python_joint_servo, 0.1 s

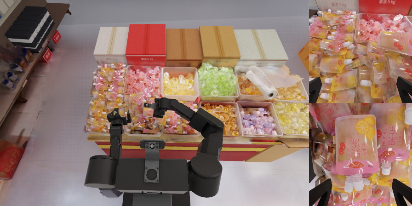R joints -53 19 65 -84 -41 31 71, 469 -2 298, 26 28 -92, 97 -7 25, 80. L joints -3 -4 2 113 5 1 -42, 437 235 321, 93 2 -37, 3 -100 1, 99. Camera -115 -26 1404, 50 3 -87, 2 -100 -2
right.servo_j([-0.926, 0.334, 1.132, -1.475, -0.713, 0.541, 1.237])
right.gripper.move(0.080)
left.servo_j([-0.048, -0.070, 0.042, 1.978, 0.079, 0.023, -0.741])
left.gripper.move(0.099)

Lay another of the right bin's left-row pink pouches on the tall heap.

right.servo_j([-0.970, 0.453, 1.103, -1.399, -0.777, 0.642, 1.156])
right.gripper.move(0.081)
